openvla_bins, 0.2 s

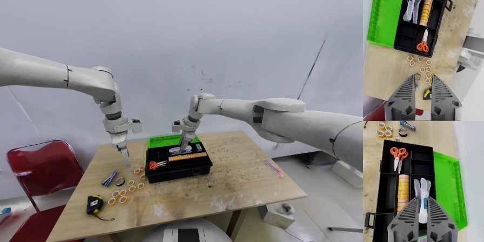R -4 166 827, -26 74 62, -16 -66 73, 26. L -262 189 647, 1 86 50, 42 45 -79, 57. Base. Camera 672, -1 -87 -50

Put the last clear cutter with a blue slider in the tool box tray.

127 128 128 128 128 128 83 128 128 128 128 128 128 124 128 128 128
